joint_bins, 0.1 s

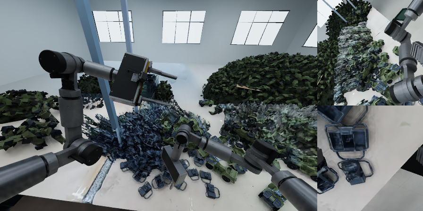R joints 165 -89 -163 -69 78 93 131, 431 -56 121, -7 16 -98, -91 -41 0, 92. L joints -151 -111 102 -100 -68 96 59, 467 -40 639, -9 -97 -23, -71 23 -67, 92. Torso joints 644. Base. Camera 137 1 787, 85 -1 -53, 0 -100 1

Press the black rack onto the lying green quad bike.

128 128 128 128 128 128 128 255 128 128 128 128 128 128 128 255 128 132 128 128
